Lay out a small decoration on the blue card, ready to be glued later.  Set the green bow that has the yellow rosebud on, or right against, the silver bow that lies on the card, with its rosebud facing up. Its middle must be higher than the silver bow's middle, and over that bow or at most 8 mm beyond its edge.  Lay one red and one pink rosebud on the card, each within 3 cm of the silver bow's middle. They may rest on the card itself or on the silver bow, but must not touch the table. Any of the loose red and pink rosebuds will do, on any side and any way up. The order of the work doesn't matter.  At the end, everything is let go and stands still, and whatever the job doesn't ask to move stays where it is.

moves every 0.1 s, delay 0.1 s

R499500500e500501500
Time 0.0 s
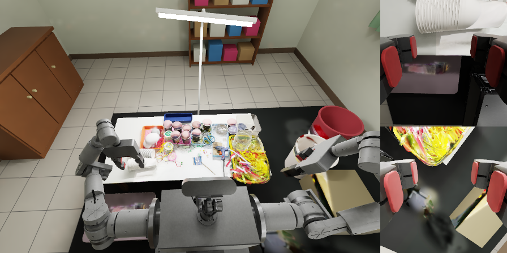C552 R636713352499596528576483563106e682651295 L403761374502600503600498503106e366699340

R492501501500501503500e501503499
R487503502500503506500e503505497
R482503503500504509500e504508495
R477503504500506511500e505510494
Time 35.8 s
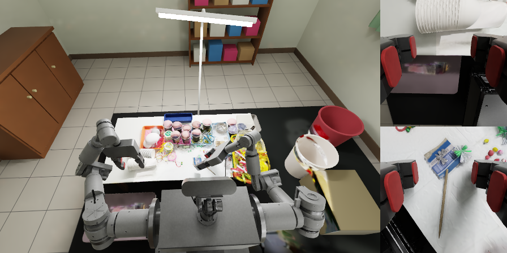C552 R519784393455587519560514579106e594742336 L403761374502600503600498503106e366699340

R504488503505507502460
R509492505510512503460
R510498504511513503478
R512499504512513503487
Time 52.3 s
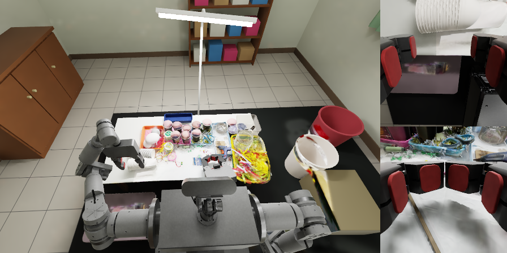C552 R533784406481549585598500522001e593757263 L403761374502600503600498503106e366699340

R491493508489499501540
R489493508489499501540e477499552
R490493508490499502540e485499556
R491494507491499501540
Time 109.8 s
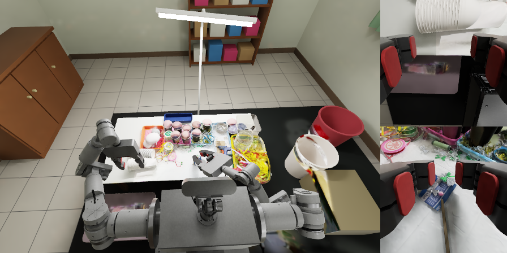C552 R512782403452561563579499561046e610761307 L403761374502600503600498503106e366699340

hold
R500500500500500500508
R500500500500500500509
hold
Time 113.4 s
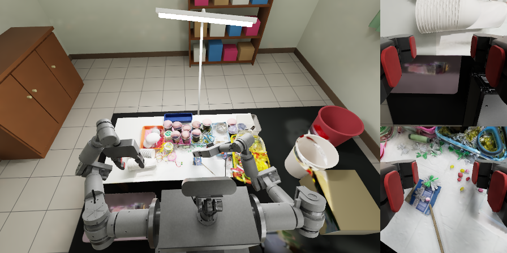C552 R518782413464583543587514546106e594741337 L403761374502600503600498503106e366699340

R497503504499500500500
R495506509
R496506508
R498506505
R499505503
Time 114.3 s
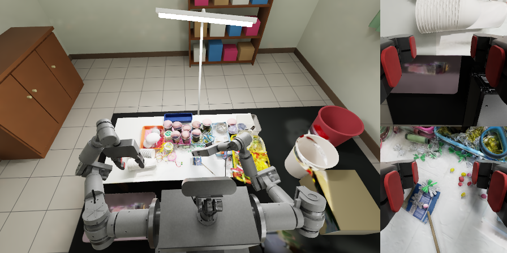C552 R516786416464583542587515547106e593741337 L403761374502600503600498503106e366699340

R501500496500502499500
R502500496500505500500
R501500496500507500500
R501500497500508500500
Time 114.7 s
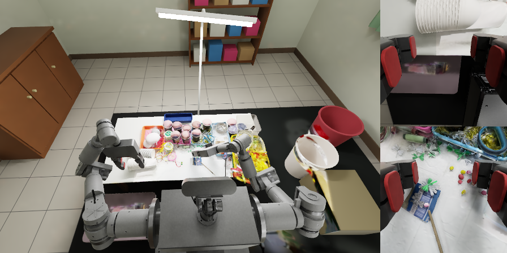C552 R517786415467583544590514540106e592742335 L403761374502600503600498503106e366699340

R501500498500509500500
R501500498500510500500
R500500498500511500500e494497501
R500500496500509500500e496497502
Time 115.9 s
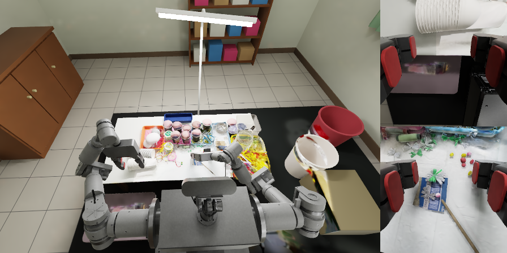C552 R517785408478583551597515517106e586742333 L403761374502600503600498503106e366699340

R500500494
R500497497500499500500
R499493501500498500500
R498489504500497500500e504490513
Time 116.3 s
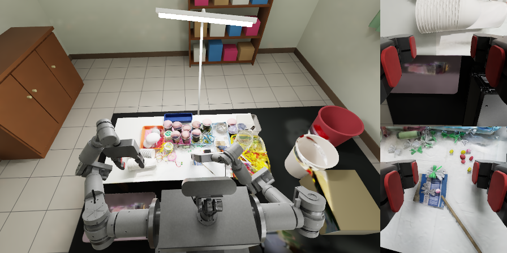C552 R517784407478583551597514518106e587742334 L403761374502600503600498503106e366699340

R496486507500496500500e504487516
R502492508504497500500
R509497508509499500500
R513500507510500499500
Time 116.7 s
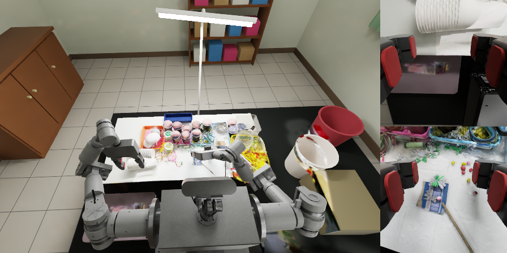C552 R518780409475580555596513523106e590742336 L403761374502600503600498503106e366699340

R508501504507500499500
R509502503510501500460
R512502502514501500460
R508503501509500500481
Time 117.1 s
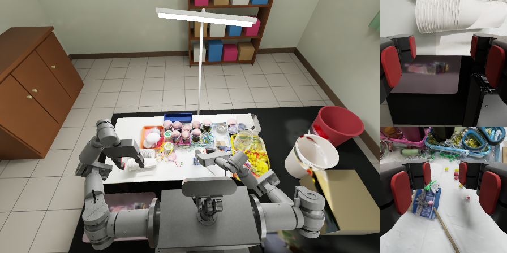C552 R522781411476570567596510524056e599749329 L403761374502600503600498503106e366699340

R509504499509500500487
R511503499515501500515
R508503499510501499500
R507504498508500499506
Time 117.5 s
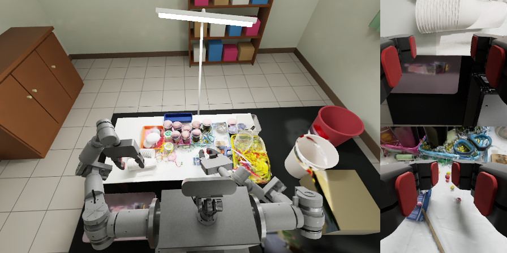C552 R526783410477560577597506525034e610756320 L403761374502600503600498503106e366699340

R509503498512500500510
R508504496510500500500
R507504496508500499500
R507503496508501500508e512510468
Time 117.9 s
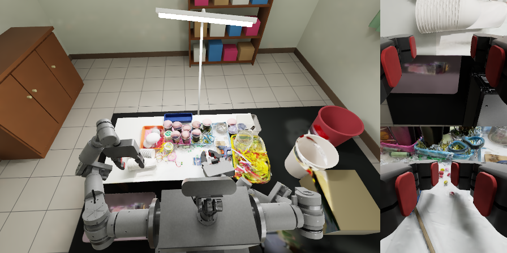C552 R529782410477546585597502525038e618760311 L403761374502600503600498503106e366699340

R505504494508500500508e510510462
R505504494507500499500
R503503496504500500500
R502502497502500500510e501504477
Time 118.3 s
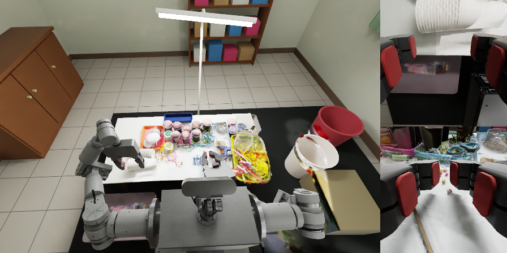C552 R530784407476538589597501526041e622763300 L403761374502600503600498503106e366699340

R502502496502500500507e498504472
R502503494
R501502496
R502502496501500500510e499502481
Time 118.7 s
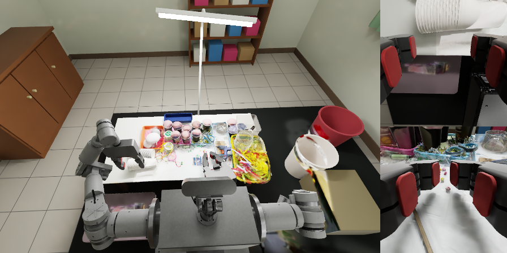C552 R531785406476537590597500525046e623764293 L403761374502600503600498503106e366699340

R501501496e498502476
R501502496
R501502497501500500505
R500501497501500500512e499500485
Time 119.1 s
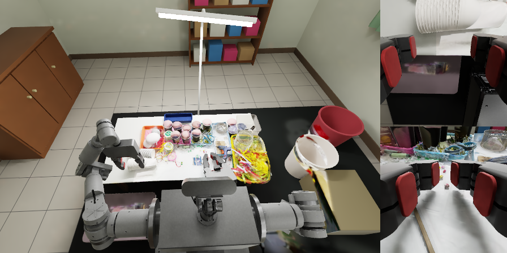C552 R532784405477535591597500525048e623764287 L403761374502600503600498503106e366699340

R500501498e497500484
R500502498
R499502497500499500508
R500501497500500500509
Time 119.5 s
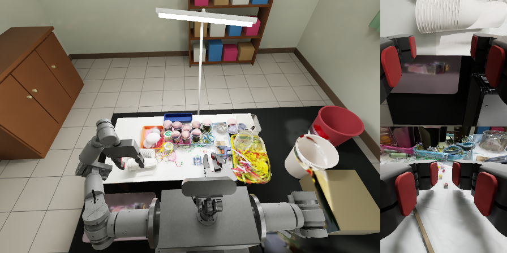C552 R532785404476535591597500525048e622764283 L403761374502600503600498503106e366699340

R500501497e497500488
R499501497e497499487
R499502497500499500509
R500501498500499500506
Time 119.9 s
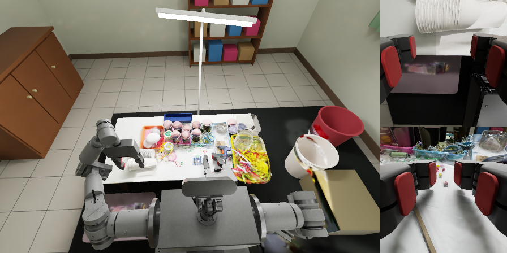C552 R532785403476534591597500525048e622764279 L403761374502600503600498503106e366699340

R499501498
R500502497e497499490
R500502497500500500510e496499489
R499501498
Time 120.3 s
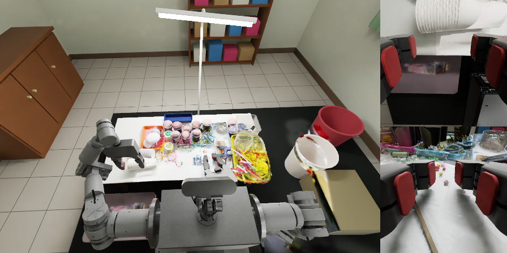C552 R533786402476535591597500525047e622764278 L403761374502600503600498503106e366699340

hold
R499501500500500500505
R499501500500500500512
hold
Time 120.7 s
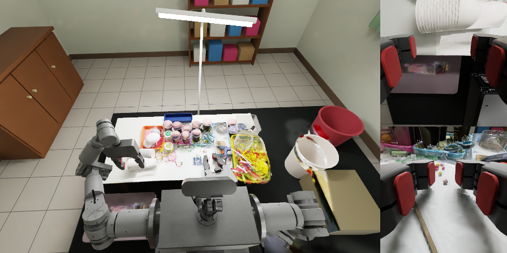C552 R533786402477535591597499525046e622764277 L403761374502600503600498503106e366699340

hold
R500500500500500500509
R500500500500500500509
hold
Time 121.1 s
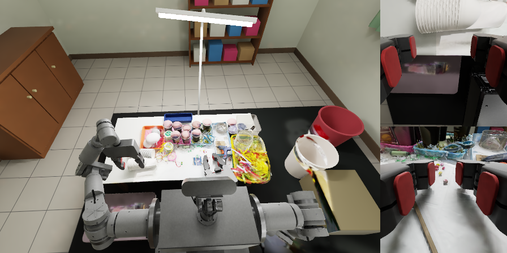C552 R533786402477535591597499525042e622764277 L403761374502600503600498503106e366699340

hold
R500500500500500500509
R500500500500500500506
hold
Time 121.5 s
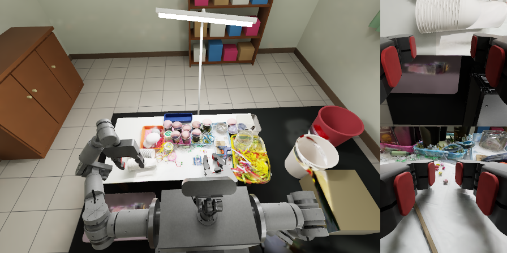C552 R533786402477535591597499525039e622764277 L403761374502600503600498503106e366699340

hold
R500500500500500500512
hold
hold
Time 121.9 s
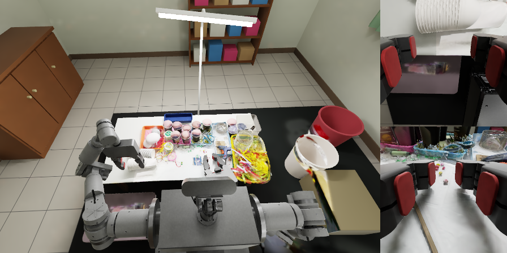C552 R533786402477535591597499525033e622764277 L403761374502600503600498503106e366699340

R500500500500500500508
R500500500500500500509
hold
hold
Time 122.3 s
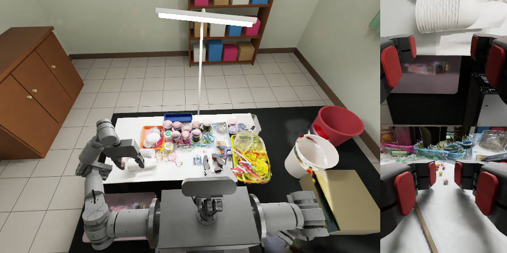C552 R533786402476535591597499525030e622764277 L403761374502600503600498503106e366699340

R500500500500500500510
R500500500500500500507
hold
hold
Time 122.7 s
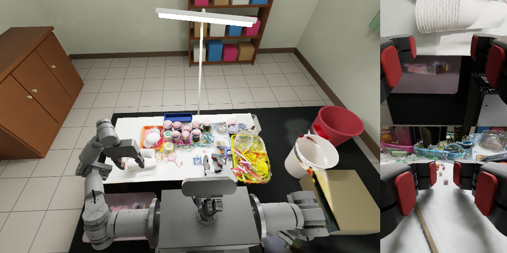C552 R533786402476535591597499525029e622764277 L403761374502600503600498503106e366699340

R500500500500500500510
hold
hold
R500500500500500500505
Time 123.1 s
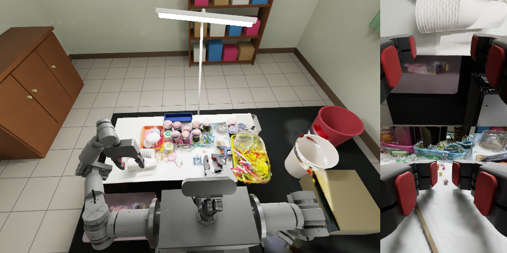C552 R533786402476535591597500525031e622764277 L403761374502600503600498503106e366699340

R500500500500500500512
hold
hold
R500500500500500500509
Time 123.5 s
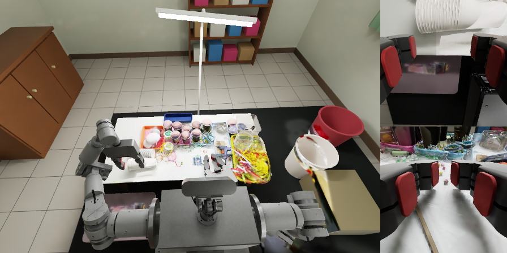C552 R533786402476535591597500525038e622764277 L403761374502600503600498503106e366699340

R500500500500500500509
hold
hold
R500500500500500500509
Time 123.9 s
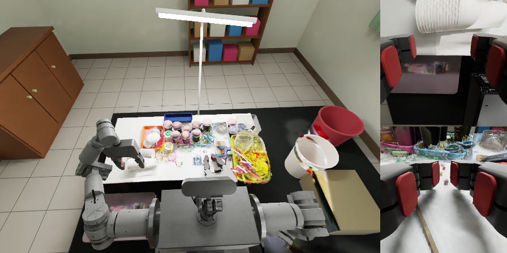C552 R533786402476535591597500525043e622764277 L403761374502600503600498503106e366699340

R500500500500500500506
hold
hold
R500500500500500500511
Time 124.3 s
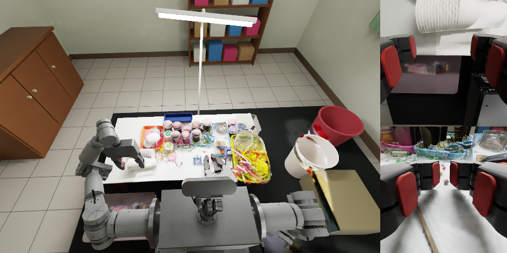C552 R533786402476535591597500525047e622764277 L403761374502600503600498503106e366699340

hold
hold
R500500500500500500505
R500500499500500500511
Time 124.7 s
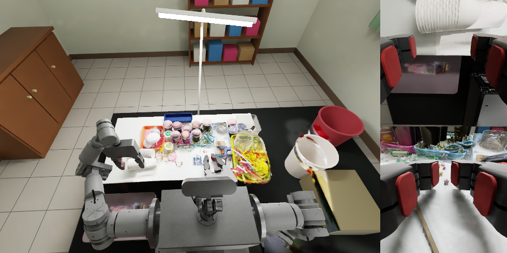C552 R533786402476534591597500525048e622764277 L403761374502600503600498503106e366699340

hold
hold
R500501500500500500509
R500500500500500500509
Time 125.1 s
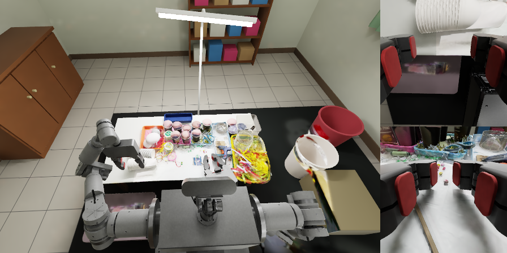C552 R533786402476534591597499525048e622764277 L403761374502600503600498503106e366699340

hold
hold
R500500500500500500508
R500500500500500500505
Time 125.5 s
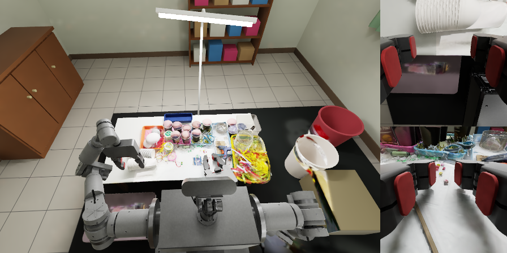C552 R533786402476534591597499525048e622764277 L403761374502600503600498503106e366699340

hold
hold
R500500500500500500512
hold
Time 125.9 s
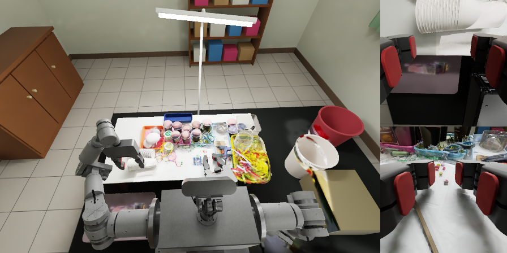C552 R533786402476534591597500525047e622764277 L403761374502600503600498503106e366699340

hold
R500500500500500500507
R500500500500500500510
hold
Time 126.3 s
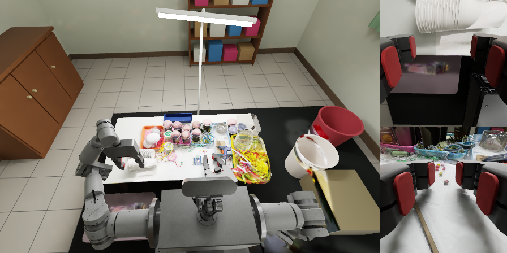C552 R533786402476534591597500525046e622764277 L403761374502600503600498503106e366699340

hold
R500501501500500500509
R500501502500500500507
R500501502
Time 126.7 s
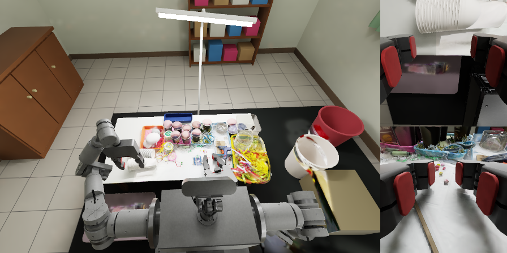C552 R533786402476534591597499525043e622764277 L403761374502600503600498503106e366699340

R500502502
R500502502500500500508
R500501502e498499494
R500501502e498499493
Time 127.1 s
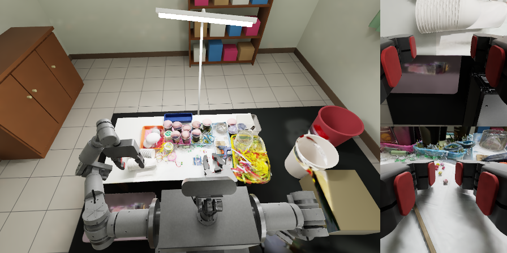C552 R533786404476534591597500525038e622764277 L403761374502600503600498503106e366699340

R500502502
R500502502500500501512
R500501502
R501501502
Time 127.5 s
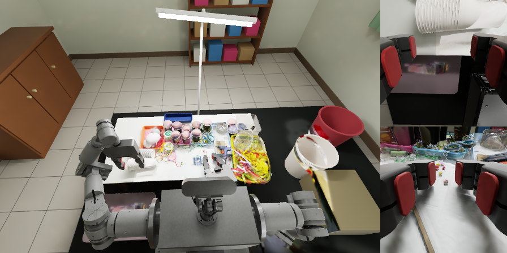C552 R533787404476534591597500525033e621763276 L403761374502600503600498503106e366699340

R500502502500500500508
R500502502500500500509
Re498499494
R500501501e497499492
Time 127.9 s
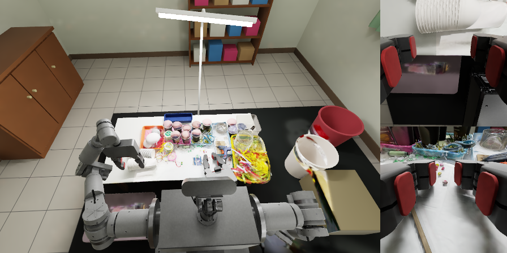C552 R533787405476534591597500525030e621763276 L403761374502600503600498503106e366699340

R500502500500500500510
R500503500501500500506
R500503500
R499502500
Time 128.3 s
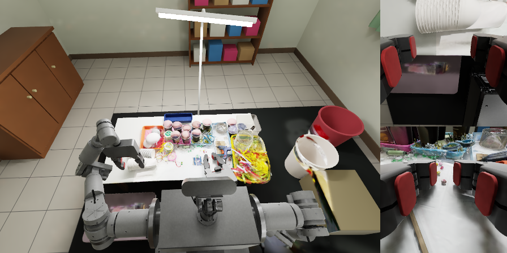C552 R533788405476533591597500525029e621763274 L403761374502600503600498503106e366699340

R500502500500500500511
R500502500
R500502500
R500502500500500500505
